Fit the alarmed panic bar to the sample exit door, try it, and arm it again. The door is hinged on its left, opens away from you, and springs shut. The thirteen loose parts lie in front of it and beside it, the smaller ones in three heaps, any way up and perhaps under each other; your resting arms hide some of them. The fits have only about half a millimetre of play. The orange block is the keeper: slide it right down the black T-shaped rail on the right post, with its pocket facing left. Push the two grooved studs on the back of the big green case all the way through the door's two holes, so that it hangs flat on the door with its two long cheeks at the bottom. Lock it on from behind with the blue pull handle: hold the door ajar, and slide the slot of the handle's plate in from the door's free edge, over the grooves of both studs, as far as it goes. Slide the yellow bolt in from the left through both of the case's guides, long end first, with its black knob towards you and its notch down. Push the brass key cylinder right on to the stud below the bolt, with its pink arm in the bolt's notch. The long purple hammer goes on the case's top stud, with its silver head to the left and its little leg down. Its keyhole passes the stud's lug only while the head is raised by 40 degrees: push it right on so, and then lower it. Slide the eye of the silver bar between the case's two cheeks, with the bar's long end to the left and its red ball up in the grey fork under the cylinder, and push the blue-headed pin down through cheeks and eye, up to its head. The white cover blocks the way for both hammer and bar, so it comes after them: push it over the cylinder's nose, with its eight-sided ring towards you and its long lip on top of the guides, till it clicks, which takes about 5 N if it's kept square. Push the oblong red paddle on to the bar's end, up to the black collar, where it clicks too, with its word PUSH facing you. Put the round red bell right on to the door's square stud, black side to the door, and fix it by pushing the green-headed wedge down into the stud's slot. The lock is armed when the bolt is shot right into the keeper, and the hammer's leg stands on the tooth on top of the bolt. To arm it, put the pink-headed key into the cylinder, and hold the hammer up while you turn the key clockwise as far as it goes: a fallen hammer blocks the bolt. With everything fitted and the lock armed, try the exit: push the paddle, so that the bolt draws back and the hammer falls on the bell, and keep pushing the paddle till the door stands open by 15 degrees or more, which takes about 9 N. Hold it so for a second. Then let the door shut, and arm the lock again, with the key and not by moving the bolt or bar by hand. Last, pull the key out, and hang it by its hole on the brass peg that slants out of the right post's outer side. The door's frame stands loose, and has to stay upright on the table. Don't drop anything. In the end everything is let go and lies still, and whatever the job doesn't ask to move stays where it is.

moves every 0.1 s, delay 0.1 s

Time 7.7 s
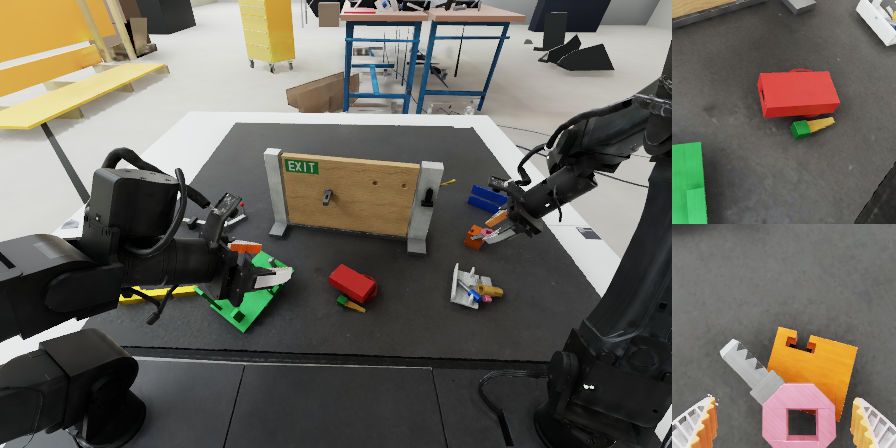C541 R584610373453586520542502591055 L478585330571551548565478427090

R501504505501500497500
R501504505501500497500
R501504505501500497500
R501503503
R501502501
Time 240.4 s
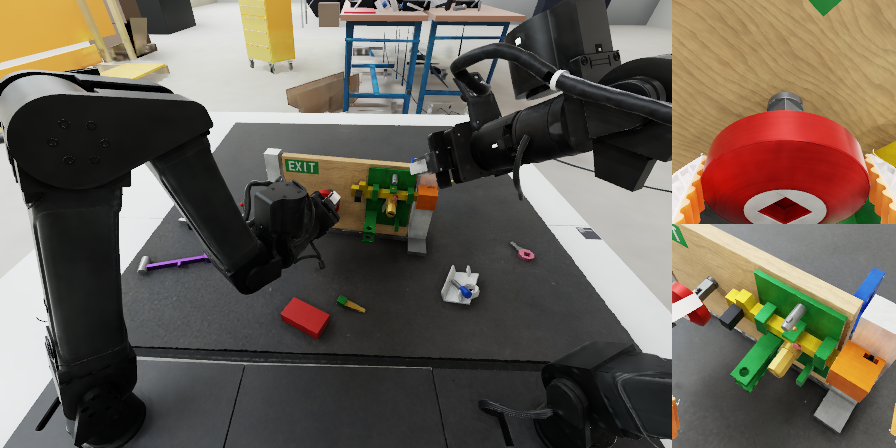C541 R539556352467561572591500542086 L495592378534520592570429489060

L499498501
L499498501
L499498501
L499498501
L499498501
L499498501
L499498501
L499498501
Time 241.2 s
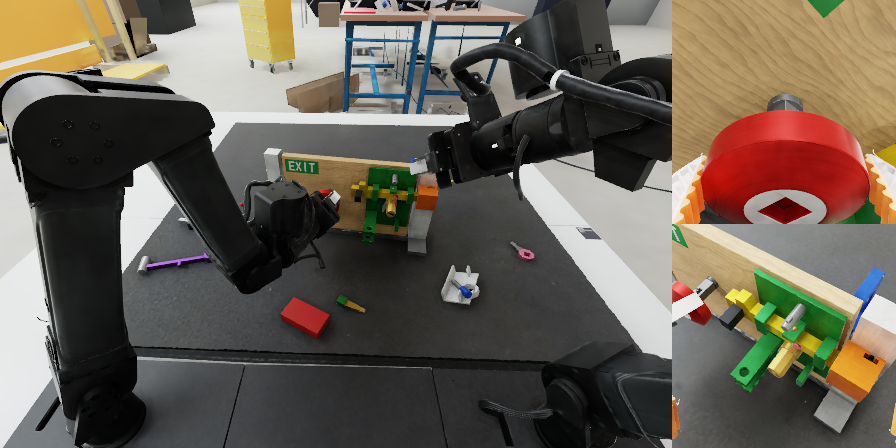C541 R539556352467561572591500542086 L495592378534520592570429489060

L499498501
hold
hold
L501499501
L502500503
L502500507
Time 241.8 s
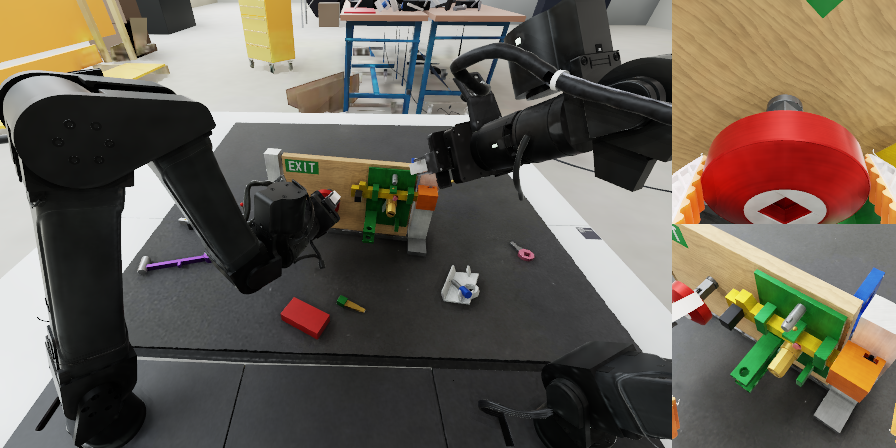C541 R539556352467561572591500542086 L495592378534519592570429489060

L503500509499500500490
L503500511
L503500512
L502498513500499500490
L501496513
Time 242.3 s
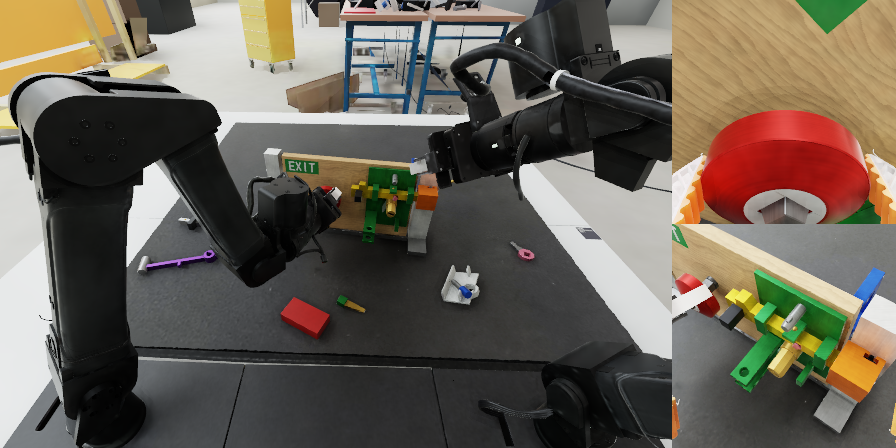C541 R539556352467561572591500542086 L496592382534519592570429489060

L501495514501498500490
L500494512
L500494509
L500495507
L501497504
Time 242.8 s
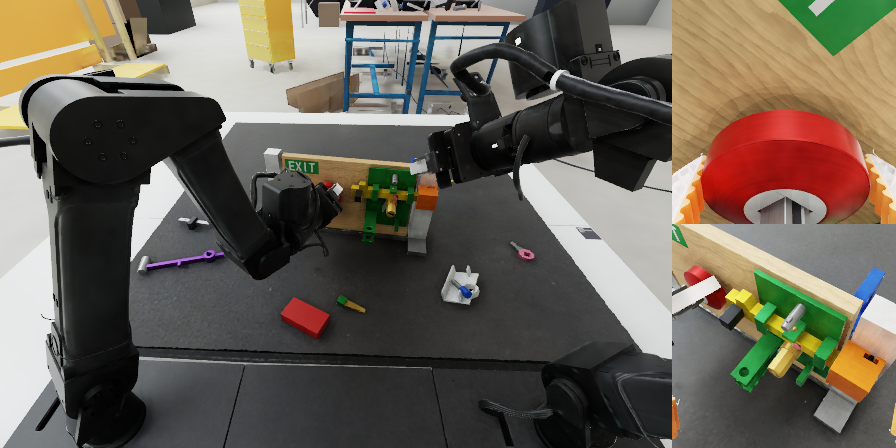C541 R539556352467561572591500542086 L497592385534519592570429489060

L502498502500500500490
L502499499
L503500498
L502500498
L502500498
L502500498
L502500498
L502500498
L502500498
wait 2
L500500499500500500516
L500501498500500500516
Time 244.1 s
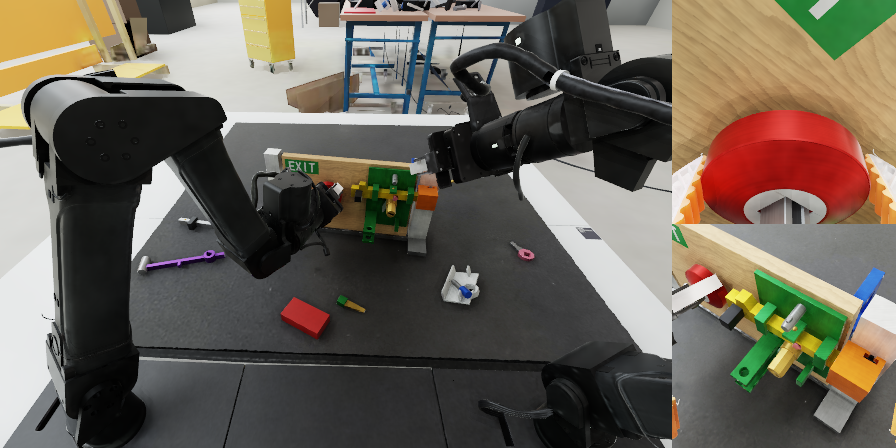C541 R539556352467561572591500542086 L497592386534519592570429489061

L500501498500500500513
L500503498
L500506498
L500507498498500502500
L500507498498500502500
